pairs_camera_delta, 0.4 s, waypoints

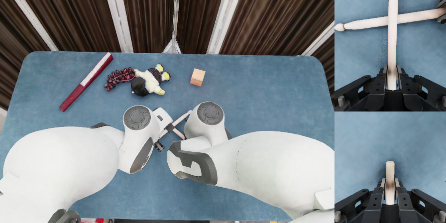R 87 117 876, -8 34 94, -66 68 -30, 14. L -54 114 868, 7 30 95, 66 70 -27, 14. Camera 880, 2 -37 -93

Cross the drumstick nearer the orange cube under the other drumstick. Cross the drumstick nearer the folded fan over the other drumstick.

R: position x=-2 y=-2 z=+2 rotation rx=+0.7 ry=+0.5 rz=+0.5 grip=-14 | L: position x=+0 y=-3 z=+4 rotation rx=-0.3 ry=-0.5 rz=-0.3 grip=-14
